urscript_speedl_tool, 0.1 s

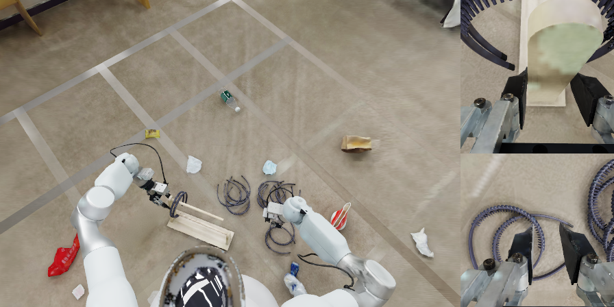R 233 1391 347, -15 98 10, 21 -6 97, 23. L -248 1347 407, 55 76 -35, -37 -16 -92, 38. Camera 1510, 2 89 45, 100 -2 0

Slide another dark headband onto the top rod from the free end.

speedl(in_tool([-0.069, 0.000, 0.004, 0.01, -0.24, 0.02]), a=5) # right
rq_move(192) # right
speedl(in_tool([0.000, 0.000, 0.000, 0.00, 0.00, 0.00]), a=5) # left
rq_move(255) # left
